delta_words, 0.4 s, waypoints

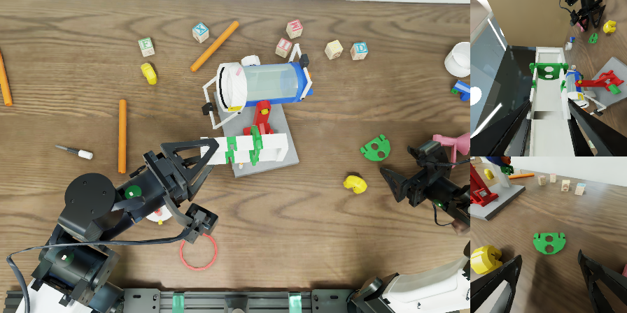R 393 815 262, -48 50 72, 83 1 55, 82. L -17 556 189, 81 8 59, -3 100 -9, 50. Camera 856, 3 95 32, 100 -4 0

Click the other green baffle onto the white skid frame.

R left 15 down 15 away 22 tipaway 1 tipright 1 open 1 L tipaway 0 close 42
